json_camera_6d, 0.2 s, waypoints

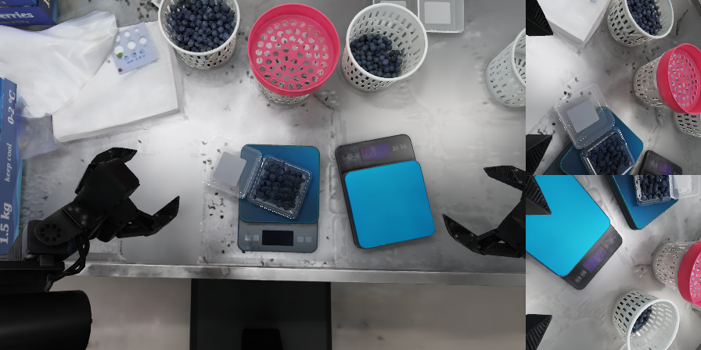R 363 30 673, -33 -39 86, 63 -77 -11, 103. L -186 -1 655, 35 -37 86, 67 74 5, 103. Camera 878, 2 -11 -99
{"right": {"position": [0.363, 0.030, 0.673], "rotation": [-0.705, -0.506, -0.496, 0.628, -0.771, -0.106], "gripper": 0.103}, "left": {"position": [-0.186, -0.001, 0.655], "rotation": [0.656, -0.557, -0.510, 0.669, 0.742, 0.051], "gripper": 0.103}}

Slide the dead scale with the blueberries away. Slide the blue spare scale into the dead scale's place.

{"right": {"position": [0.365, 0.037, 0.693], "rotation": [-0.786, -0.438, -0.436, 0.528, -0.843, -0.104], "gripper": 0.103}, "left": {"position": [-0.161, 0.003, 0.669], "rotation": [0.735, -0.504, -0.453, 0.584, 0.810, 0.046], "gripper": 0.103}}
